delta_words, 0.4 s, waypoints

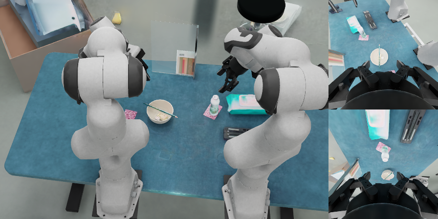R 229 1289 1070, -50 87 1, -2 0 -100, 85. L -89 1289 1045, 47 85 -25, -48 1 -88, 85. Camera 1492, 0 81 59, 100 0 0

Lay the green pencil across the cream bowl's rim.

done
